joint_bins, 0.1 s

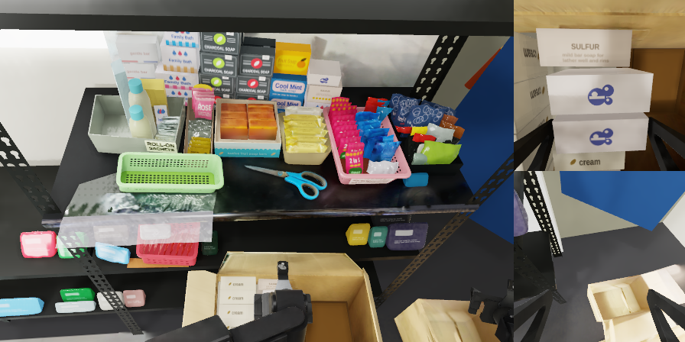R joints -6 8 0 -86 0 -1 35, 611 -266 -249, 83 -9 -55, -2 -99 13, 99. L joints 17 -58 -52 122 66 67 -58, 411 315 -211, 22 4 -98, 24 -97 2, 91. Torso joints 61. Base. Camera 98 366 726, 62 9 -78, 22 -97 6

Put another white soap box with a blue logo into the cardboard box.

128 128 128 128 128 128 128 253 128 128 128 128 128 131 124 250 128 128 128 128
